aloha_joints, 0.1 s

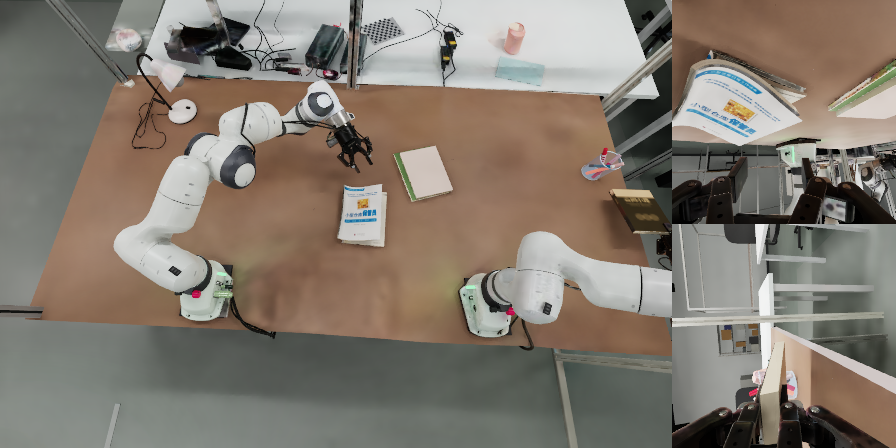R joints -105 56 21 -87 67 111 -46, 265 -1193 105, 97 2 -22, -22 0 -97, 16. L joints -28 62 -13 -60 -46 97 -55, 447 -60 142, -67 -56 -50, 61 -79 7, 56. Camera -179 16 1190, 34 2 -94, 5 -100 0
[-0.493, 1.076, -0.229, -1.052, -0.802, 1.692, -0.964, 0.64, -1.833, 0.983, 0.362, -1.518, 1.172, 1.929, -0.809, 0.18]

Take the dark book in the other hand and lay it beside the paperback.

[-0.493, 1.076, -0.229, -1.052, -0.802, 1.692, -0.964, 0.63, -1.833, 0.982, 0.363, -1.516, 1.176, 1.927, -0.807, 0.00]
